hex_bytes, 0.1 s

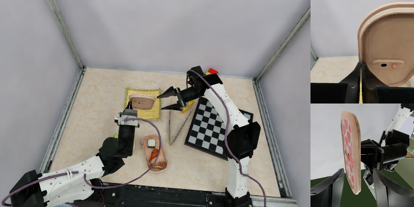R 43 652 409, -91 34 -23, 33 29 -90, 45. L -85 616 380, 6 -27 96, 99 11 -3, 2. Camera 943, 2 85 53, 100 -2 0

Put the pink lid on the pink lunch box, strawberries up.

7CD7E485A7BC80D7E27A4800800800800800800FFF
